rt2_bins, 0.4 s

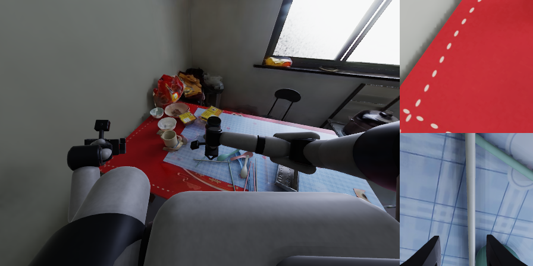R 443 0 60, -1 0 -100, 100 -10 -1, 26. L 410 468 200, 70 33 -63, 25 -94 -22, 89. Base. Camera 61 59 627, 71 1 -71, 1 -100 0

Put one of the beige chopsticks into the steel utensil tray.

0 132 129 128 128 125 129 181 128 128 128 128 128 128 2 128 128 128
